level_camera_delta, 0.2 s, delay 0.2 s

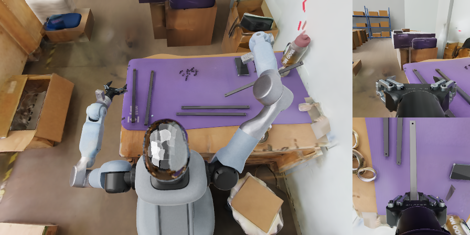R 498 907 735, 38 93 2, -11 3 99, 21. L -390 992 787, 22 30 93, 97 0 -23, 103. Camera 1111, -1 89 46, 100 1 0

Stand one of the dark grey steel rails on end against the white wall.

R563473501502502484479
